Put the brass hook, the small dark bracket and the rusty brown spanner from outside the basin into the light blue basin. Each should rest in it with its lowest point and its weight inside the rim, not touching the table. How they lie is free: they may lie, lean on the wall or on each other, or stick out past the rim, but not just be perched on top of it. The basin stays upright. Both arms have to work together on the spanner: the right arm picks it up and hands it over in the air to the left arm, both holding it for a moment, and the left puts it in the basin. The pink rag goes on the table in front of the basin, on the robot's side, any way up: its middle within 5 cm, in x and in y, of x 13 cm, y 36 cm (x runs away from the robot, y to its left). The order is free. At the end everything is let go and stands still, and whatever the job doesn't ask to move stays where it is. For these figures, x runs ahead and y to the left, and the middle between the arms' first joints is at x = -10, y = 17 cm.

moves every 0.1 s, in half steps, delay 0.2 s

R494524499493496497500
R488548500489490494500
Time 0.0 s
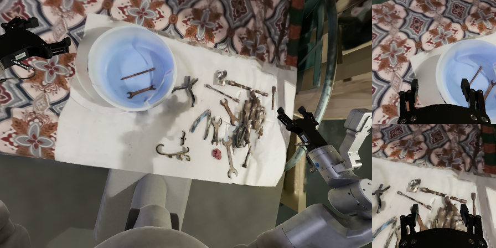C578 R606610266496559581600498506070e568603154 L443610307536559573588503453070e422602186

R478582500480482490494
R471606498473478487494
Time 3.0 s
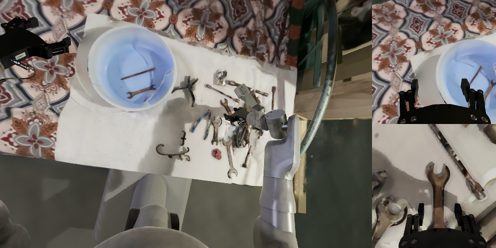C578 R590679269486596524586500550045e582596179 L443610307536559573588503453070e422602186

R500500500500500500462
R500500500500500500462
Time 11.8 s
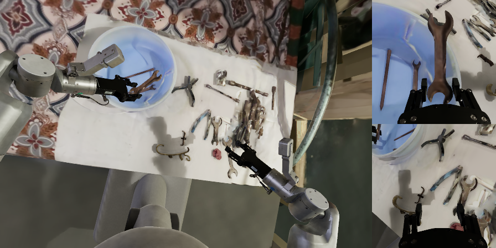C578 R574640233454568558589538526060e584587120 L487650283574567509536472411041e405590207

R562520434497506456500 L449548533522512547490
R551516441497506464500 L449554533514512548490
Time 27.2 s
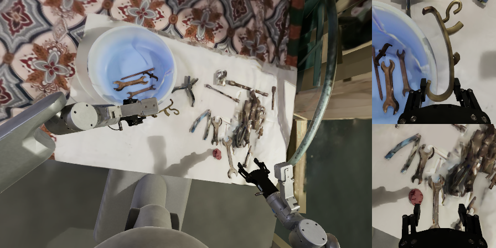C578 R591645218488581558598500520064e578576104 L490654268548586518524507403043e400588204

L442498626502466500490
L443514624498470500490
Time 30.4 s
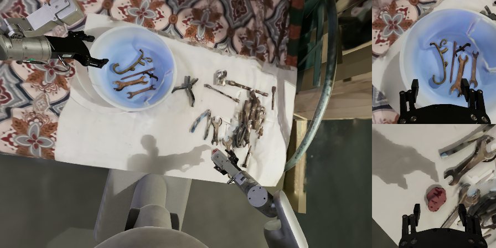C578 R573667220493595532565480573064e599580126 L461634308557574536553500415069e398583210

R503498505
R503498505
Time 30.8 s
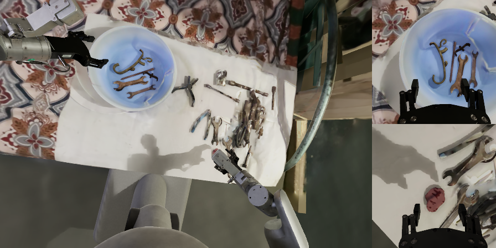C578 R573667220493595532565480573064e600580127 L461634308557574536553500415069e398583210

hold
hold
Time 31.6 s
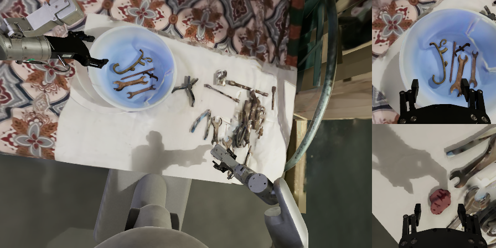C578 R573671219488598518564494576059e601583135 L461634308557574536553500415069e398583210

R499538504
R498524502
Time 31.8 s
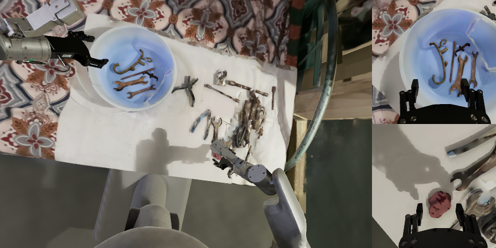C578 R573675221487598512564499577056e602585140 L461634308557574536553500415069e398583210

R498510502500500500472
R498504502500500500472
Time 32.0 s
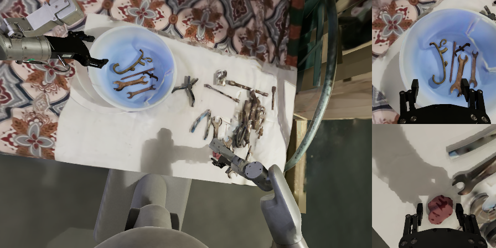C578 R573679221486598511564500577055e600586141 L461634308557574536553500415069e398583210

R498500502500500500481
R498500500500500500489
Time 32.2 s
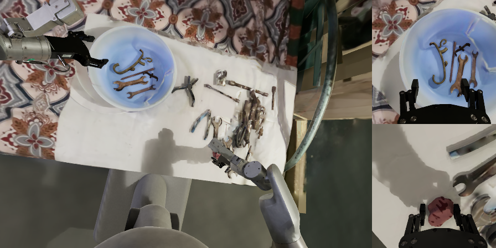C578 R573679221486598511564500577046e600587142 L461634308557574536553500415069e398583210

R498500500500500500489
R500500500500500500489
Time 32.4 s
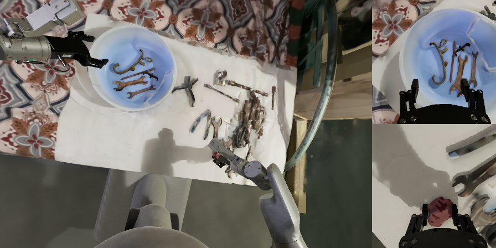C578 R573680221486598511564500577038e600587142 L461634308557574536553500415069e398583210

R500498500
R500494500
R500494500
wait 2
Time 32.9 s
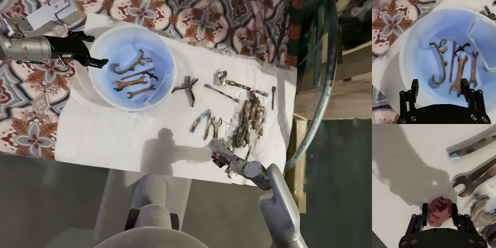C578 R573679221486598511564500577038e600587142 L461634308557574536553500415069e398583210

hold
R494474501510498498490
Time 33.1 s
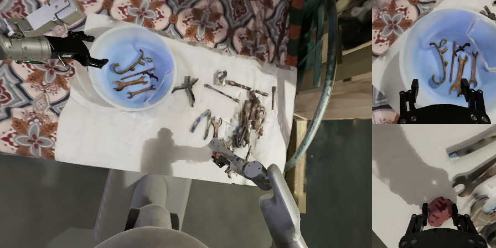C578 R573679221486598511564500577038e600587142 L461634308557574536553500415069e398583210

R486450501518498496490
R439452492527492501490
R398462490534486505490
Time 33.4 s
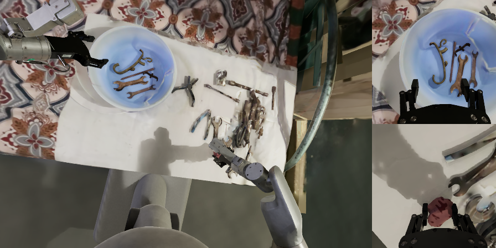C578 R573676222487598515564497577038e601586141 L461634308557574536553500415069e398583210

R370478491520482510490
R363492497506482511490
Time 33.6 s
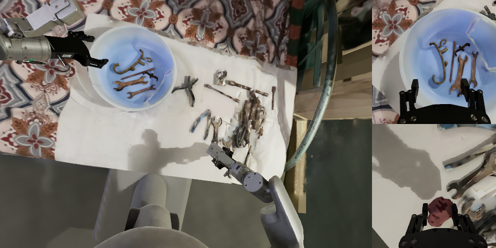C578 R566669224487595528561485578038e599585134 L461634308557574535553500415069e398583210

R365496517502484510490
R367496527500484508490
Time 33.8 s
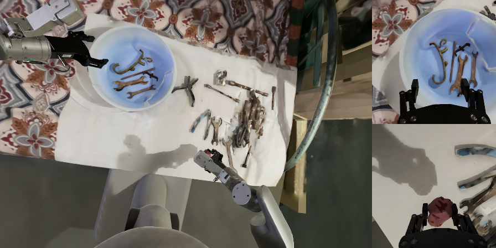C578 R553668222482593532556483581038e596586132 L461634308557574535553500415069e398583210

R367498531498484509490
R367496531498484509490e435548562
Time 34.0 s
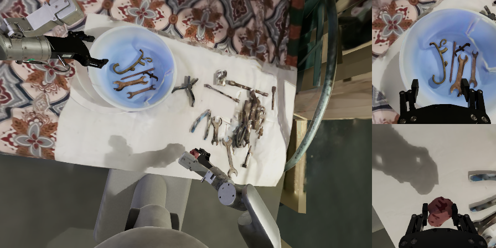C578 R540668224478593530552485584038e592591136 L461634308557574535553500415069e398583210

R367498531498482509490e428544559
R365498527496484511490
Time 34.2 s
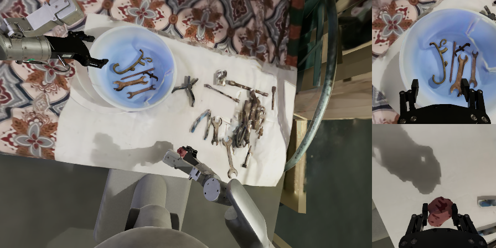C578 R527668226474593528548487587038e587596143 L461634308557574535553500415069e398583210

R369498528498484509490
R369498528497484507490
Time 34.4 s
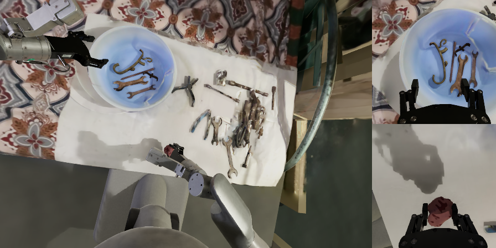C578 R513668228469592524543490590038e579600149 L461634308557574535553500415069e398583210

R367498527497484507490
R369498528498484509490
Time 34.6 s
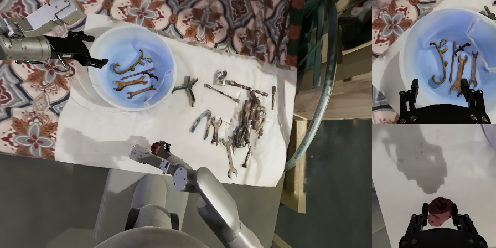C578 R500669231466591521538493592038e572602155 L461634308557574535553500415069e398583210

R373514528497486507490
R379530526499490504490
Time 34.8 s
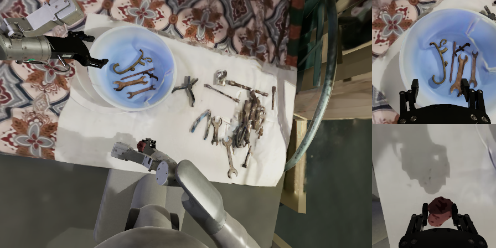C578 R487669233462591518533495594038e564604162 L461634308557574535553500415069e398583210

R412540520498494502490
R443544511
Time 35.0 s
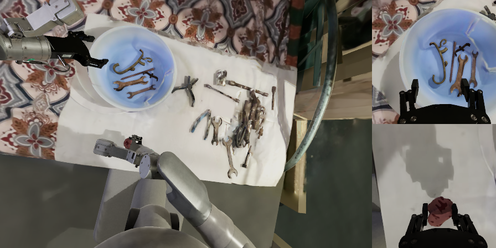C578 R475671236460590516529496596038e556604168 L461634308557574535553500415069e398583210

R477528507
R490506502
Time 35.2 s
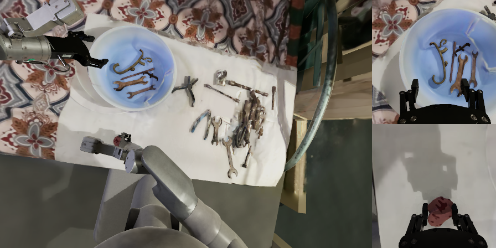C578 R467676237459590514527497596038e548603171 L461634308557574535553500415069e398583210

hold
hold
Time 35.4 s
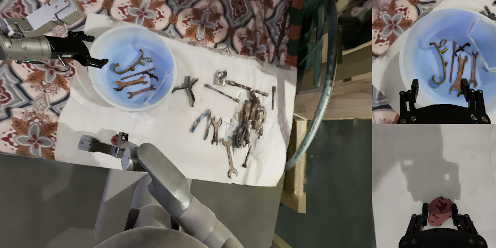C578 R465678237459590514527497596038e546603172 L461634308557574535553500415069e398583210

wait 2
R500500502502500502516
R500500500502500502516
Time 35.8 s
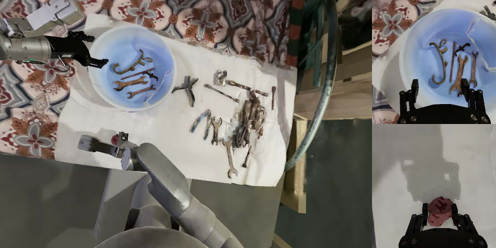C578 R465678238459590514527497596038e545603172 L461634308557574535553500415069e398583210

R501502496500500500513
R499502494
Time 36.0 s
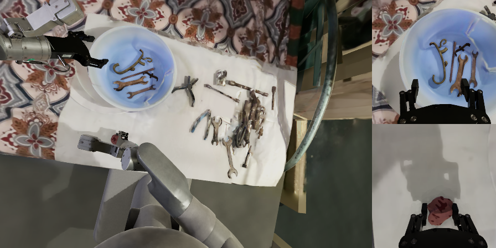C578 R465677238458590515527496596045e546603172 L461634308557574535553500415069e398583210

R499502494
R499502496
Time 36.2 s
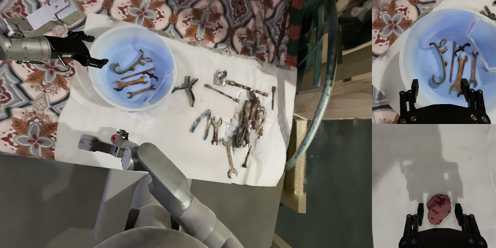C578 R465677238459590515527496596053e546603172 L461634308557574535553500415069e398583210

hold
R511482496
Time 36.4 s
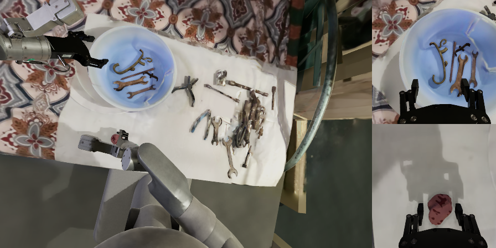C578 R465677238459590515527496596053e546603172 L461634308557574535553500415069e398583210

R525464493503500504500
R543440491505500505500
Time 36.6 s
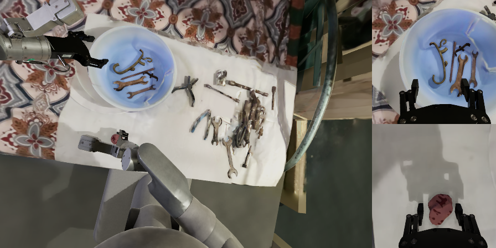C578 R465677238458590515527497596053e546603172 L461634308557574535553500415069e398583210

R555428487505500505500
R549434492507500505500e571500486
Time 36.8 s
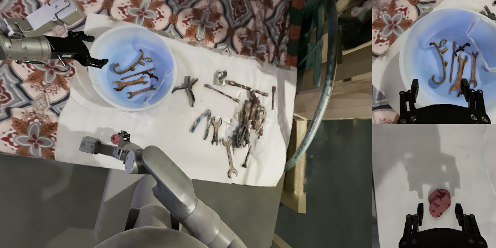C578 R468672237457589516527496596053e551604170 L461634308557574535553500415069e398583210

R540450494505500505500e555498489
R523472502
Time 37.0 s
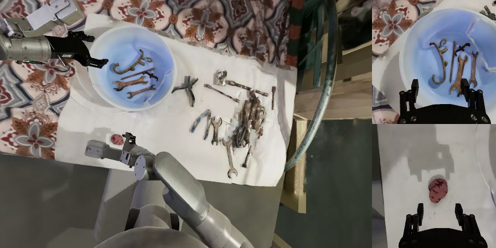C578 R473665235455588517527495596053e557604168 L461634308557574535553500415069e398583210

R509490506
R503498504
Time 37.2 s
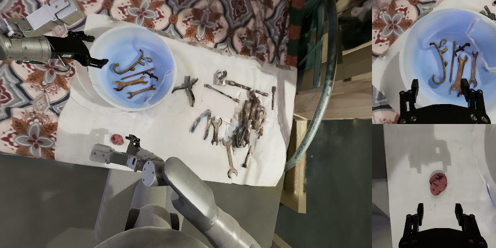C578 R476661234454587518527495596053e562604166 L461634308557574535553500415069e398583210

R503500504
R503498504
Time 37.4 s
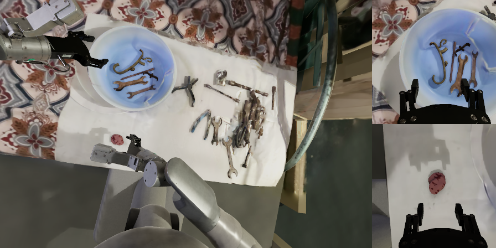C578 R477660235453587518527494596053e562604166 L461634308557574535553500415069e398583210

R501498504
hold
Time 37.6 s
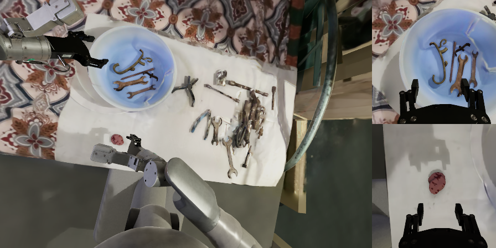C578 R477660235453587518527494596053e563604166 L461634308557574535553500415069e398583210

hold
hold
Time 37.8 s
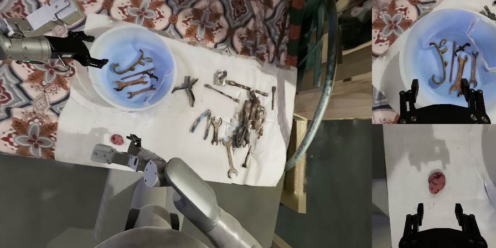C578 R477660235454587518527494596053e563604166 L461634308557574535553500415069e398583210

hold
hold
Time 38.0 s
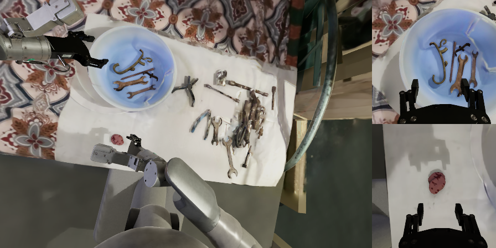C578 R477660235454587518527494596053e563604166 L461634308557574535553500415069e398583210

hold
hold
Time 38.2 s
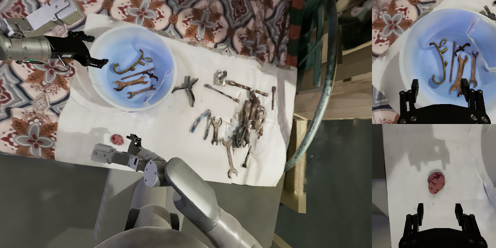C578 R477660235454587519527494596053e563604166 L461634308557574535553500415069e398583210

hold
hold
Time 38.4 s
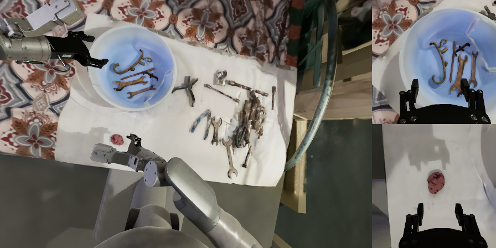C578 R477660235454587519527494596053e563604166 L461634308557574535553500415069e398583210

done
